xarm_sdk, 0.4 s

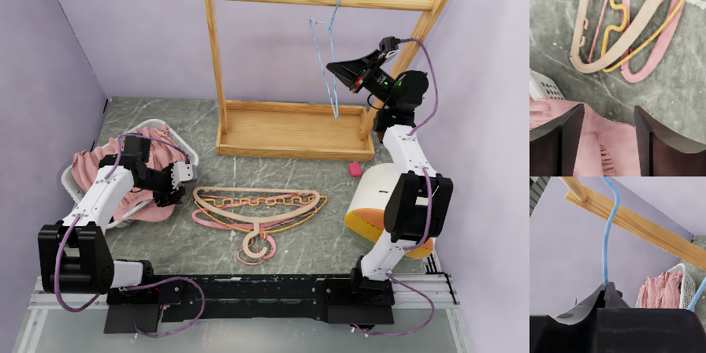R 456 -186 440, 57 78 26, 51 -8 -86, 3. L 256 221 127, 21 -62 -75, -97 -21 -10, 49. Camera -186 10 966, 52 -4 -86, 0 -100 4
right.set_servo_cartesian([456.4, -186.2, 439.6, -73.1, -26.2, -43.6])
right.set_gripper_position(27)
left.set_servo_cartesian([255.7, 221.2, 126.7, -172.3, -40.6, -83.1])
left.set_gripper_position(481)

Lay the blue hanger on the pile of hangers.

right.set_servo_cartesian([418.3, -192.3, 478.2, -71.6, -25.8, -46.2])
right.set_gripper_position(0)
left.set_servo_cartesian([262.2, 284.3, 159.9, -169.6, -37.0, -70.3])
left.set_gripper_position(534)
